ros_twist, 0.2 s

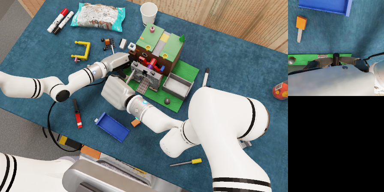R 298 119 98, 26 3 -96, 8 100 5, 13, tips -4 78 123, -2 117 129, -9 86 77, -27 86 72, -46 90 69. L 416 116 33, -8 -76 -64, 99 -11 0, 21, tips -2 73 134, 0 119 140, 10 86 85, 28 87 81, 46 93 78. Camera 132 -46 767, 28 11 -95, 39 -92 0

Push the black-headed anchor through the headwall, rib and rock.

right_twist: {linear: {x: -0.002, y: 0.002, z: -0.003}, angular: {x: 0.00, y: 0.00, z: 0.00}}
right_gripper: {position: 0.000}
right_thumb: {thumb_x: 0.000, thumb_y: 0.000, thumb_z: 0.000}
right_index: {index_x: 0.000, index_y: 0.000, index_z: 0.000}
right_middle: {middle_x: 0.000, middle_y: 0.000, middle_z: 0.000}
right_ring: {ring_x: 0.000, ring_y: 0.000, ring_z: 0.000}
right_little: {little_x: 0.000, little_y: 0.000, little_z: 0.000}
left_twist: {linear: {x: 0.000, y: 0.000, z: 0.000}, angular: {x: 0.00, y: 0.00, z: 0.00}}
left_gripper: {position: 0.000}
left_thumb: {thumb_x: 0.000, thumb_y: 0.000, thumb_z: 0.000}
left_index: {index_x: 0.000, index_y: 0.000, index_z: 0.000}
left_middle: {middle_x: 0.000, middle_y: 0.000, middle_z: 0.000}
left_ring: {ring_x: 0.000, ring_y: 0.000, ring_z: 0.000}
left_little: {little_x: 0.000, little_y: 0.000, little_z: 0.000}
